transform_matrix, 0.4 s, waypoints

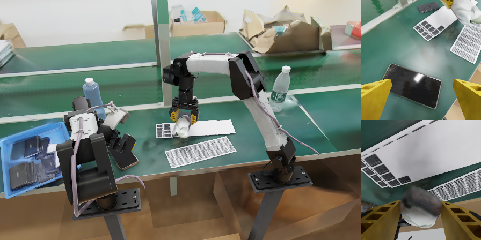R 282 -4 86, -24 8 -97, -40 -92 3, 57. L 199 241 109, 47 -52 -72, -72 -69 3, 94. Camera -497 141 754, 76 -12 -64, -16 -99 0
right matrix: 0.883 -0.402 -0.240 0.282 -0.396 -0.915 0.078 -0.004 -0.251 0.026 -0.968 0.086; gripper: 0.057
left matrix: 0.508 -0.723 0.468 0.199 -0.504 -0.690 -0.519 0.241 0.698 0.028 -0.715 0.109; gripper: 0.094

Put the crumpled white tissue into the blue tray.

right matrix: 0.682 -0.707 -0.188 0.282 -0.685 -0.707 0.175 0.049 -0.257 0.010 -0.966 0.098; gripper: 0.046
left matrix: 0.362 -0.836 0.413 0.200 -0.534 -0.549 -0.643 0.198 0.764 0.012 -0.645 0.090
